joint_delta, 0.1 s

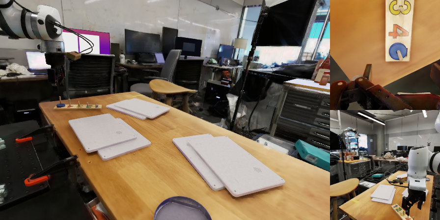R joints 34 16 16 -136 -10 151 -91, 321 396 101, 1 1 -100, -51 -86 -1, 83. Camera 107 -541 333, 67 66 -34, 72 -69 8

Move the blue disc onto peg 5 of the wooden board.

R477372529444584426425501
